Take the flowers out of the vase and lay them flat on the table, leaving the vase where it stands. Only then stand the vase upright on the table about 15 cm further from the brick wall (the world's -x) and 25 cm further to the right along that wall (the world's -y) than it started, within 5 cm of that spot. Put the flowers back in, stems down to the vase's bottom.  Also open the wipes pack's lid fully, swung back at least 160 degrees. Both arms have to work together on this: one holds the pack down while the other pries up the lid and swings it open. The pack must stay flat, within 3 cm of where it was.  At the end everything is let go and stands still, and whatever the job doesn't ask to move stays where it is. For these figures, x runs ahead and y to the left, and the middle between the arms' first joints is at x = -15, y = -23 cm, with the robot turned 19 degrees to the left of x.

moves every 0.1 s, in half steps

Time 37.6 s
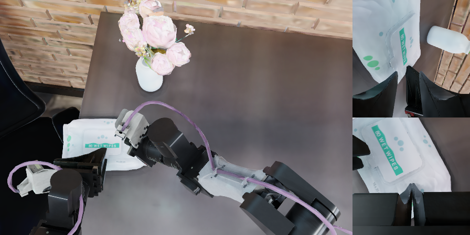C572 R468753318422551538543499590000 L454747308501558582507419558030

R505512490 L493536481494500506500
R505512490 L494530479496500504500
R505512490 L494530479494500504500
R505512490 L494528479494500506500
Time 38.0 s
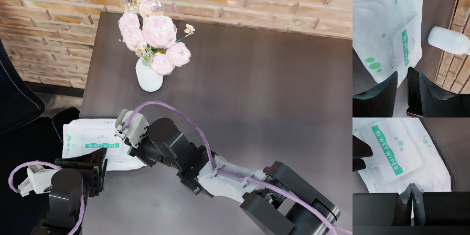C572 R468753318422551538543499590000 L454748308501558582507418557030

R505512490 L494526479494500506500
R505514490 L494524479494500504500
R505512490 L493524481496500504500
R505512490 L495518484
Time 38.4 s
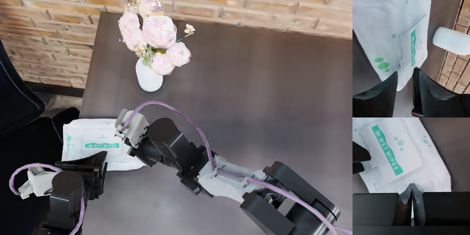C572 R468753318422551538543499590000 L454750306501560580508420559030

R505514490 L497508492
R505512490 L498502498
R505514490
R505512490
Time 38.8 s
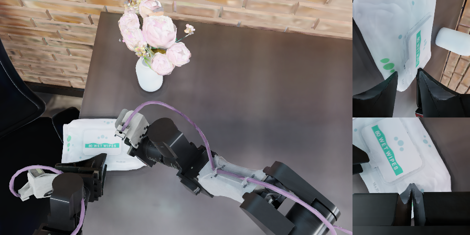C572 R468753318422551538543499590000 L453751305500560580508420560030

R505512490
R505512490
R505514490
R505512490
R505512490
R505512490 L500500502
R505514490 L498500504
R505512490 L497502508
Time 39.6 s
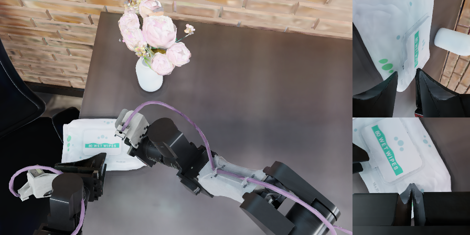C572 R468753318422551538543499590000 L453751306500559581508419559030

R505514490 L499504510
R505512490 L499506514
R505514490 L497504518
R505514490 L498500522
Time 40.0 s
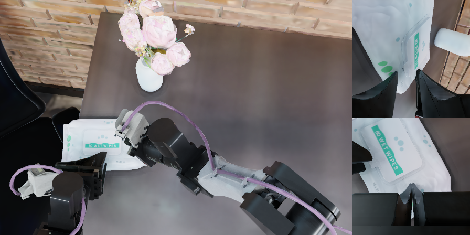C572 R468753318422551538543499590000 L453751307500559581509420559030

R505514490 L498498526
R505512490 L498494528
R505512490 L496496526
R505512490 L494496520
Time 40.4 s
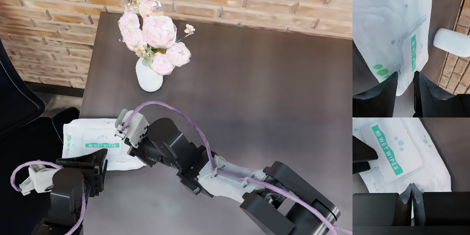C572 R468753318422551538543499590000 L454751308501559581509419559030

R505514490 L495498518
R505512490 L493498515
R505512490496496498500 L493498513
R505514490496496498500 L493498511
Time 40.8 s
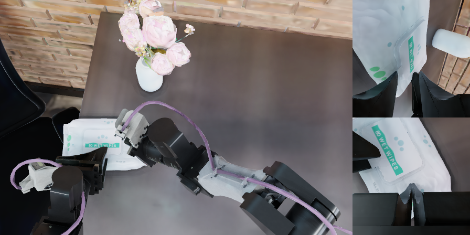C572 R468753318422551538543499590000 L454751309501559581508419559030

R505514490496496498500 L495500510
R505514490496496498500 L495500508
R505514490496496498500 L496498506
R505514490496496498500 L496498504
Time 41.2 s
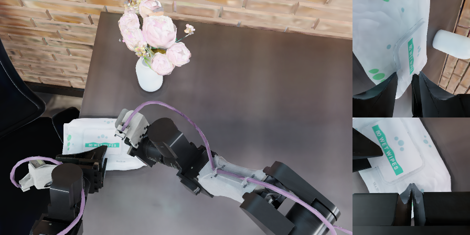C572 R468753318422551538543499590000 L453751310501560580509420559030

R507514491494496498500 L498496502
R505514488494496498500 L498496502
R505514490496496498500 L498498502
R505514490496496498500 L498496502
R505514490496496498500 L498498502
R505514488496496498500 L498498502
R507514491494496498500 L498498502
R507514489494496498500 L498498502
R505514490496496498500 L498498502
R505514490496496498500 L498494504
R505514490496496498500 L498492504
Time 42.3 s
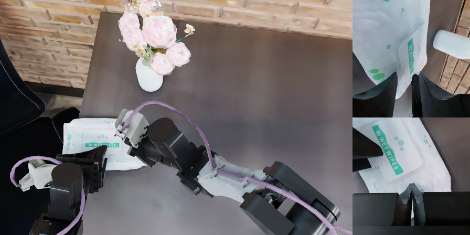C572 R468753318422551538543499590000 L453751310501560580509420560030

R505514490496496498500 L498484506
R507514491494496498500 L499478508
R507514491494496498500 L499470512
R505514490496496498500 L501462516
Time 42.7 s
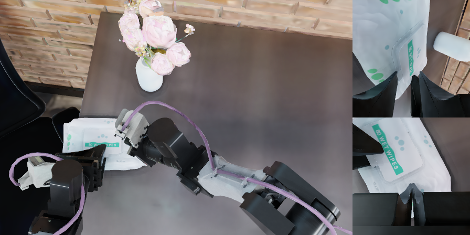C572 R468753318422551538543499590000 L453751311499562578509422562030

R505514490496496498500 L504450524504500498500
R505514490496496498500 L506442531506502496500
R505514490496496498500 L507440541502504496500
R507514491494496498500 L505448544494506494500
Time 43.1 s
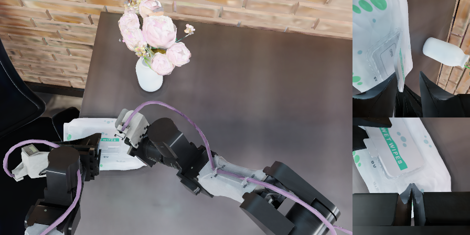C572 R468753318422551538543499590000 L450743317495562578508422562030

R507514489494496498500 L504456554491506493500
R505514490496496498500 L506470557489508493500
R505514490496496498500 L512486557489510493500
R507514491496496498500 L516498557489510491500
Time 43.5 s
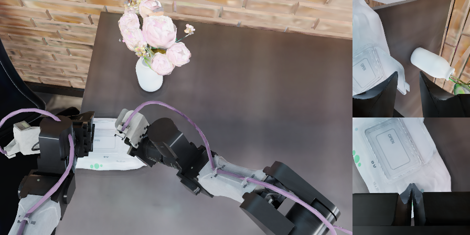C572 R468753318422551538543499590000 L447738328492567574507426567030

R505514490496496498500 L518514558487510491500
R505514488494496498500 L520526554485510491500
R507514489494496498500 L520540546485510491500
R505514490496496498500 L519550540485510489500
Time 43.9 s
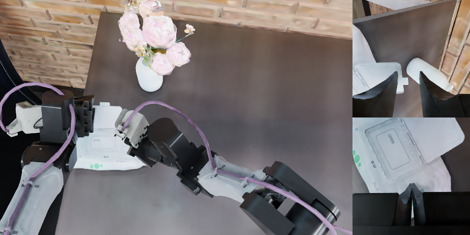C572 R468753318422551538543499590000 L446742338491572569506431572030

R505514490496496498500 L518554526485510489500
R505514490496496498500 L519554516485508489500
R507514491494496498500 L522540506489510489500
R507514489494496498500 L524528502493510489500
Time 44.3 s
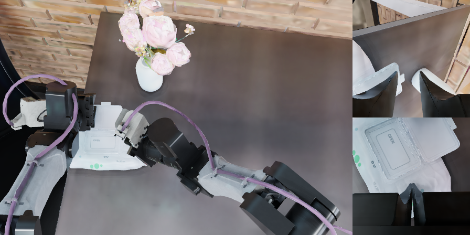C572 R468753318422551538543499590000 L445749341491576564505436577030

R505514490496496498500 L522516498495510490500
R505514490496496498500 L524508498497510490500
R505514490496496498500 L524504498499510490500
R507514491496496498500 L524504498499510490500
